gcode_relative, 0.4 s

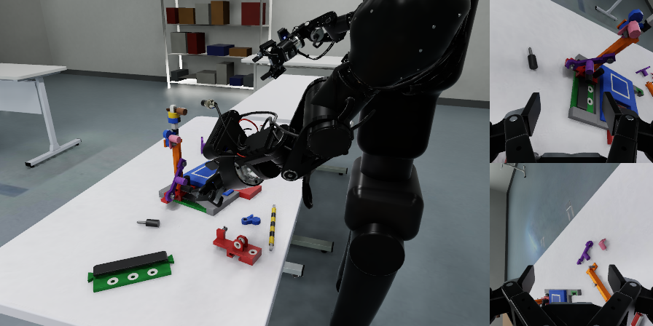R 493 -380 255, 66 55 -52, -18 -56 -81, 87. L 352 331 145, 79 -37 -49, -5 -84 54, 66. Camera 28 912 470, 34 -85 -40, -93 -37 0

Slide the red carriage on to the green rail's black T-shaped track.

T1 G91 G1 X-0.4 Y0.2 Z-1.0
T2 G91 G1 X-44.7 Y9.5 Z-28.6 A10.6 B1.9 C-1.8 S65.8
